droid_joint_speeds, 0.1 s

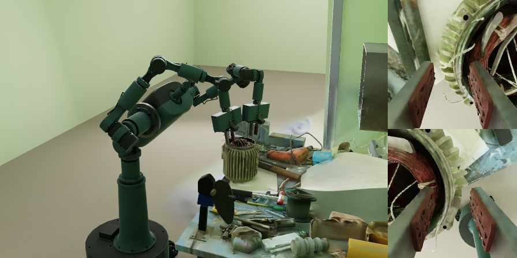R joints 98 108 110 68 0 62 54, 639 -70 208, 16 4 -99, -45 -89 -11, 27. L joints -80 101 21 -47 -137 92 -27, 712 66 209, -4 -10 -99, -45 -89 10, 27. Base. Camera 1123 -1706 884, -35 87 -34, 93 38 0

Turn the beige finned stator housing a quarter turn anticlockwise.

[0.01, 0.05, 0.00, 0.05, 0.00, -0.06, 0.03, 0.69, 0.12, 0.12, 0.02, 0.29, -0.05, 0.17, 0.18, 0.69, 0.000, 0.000, 0.00]
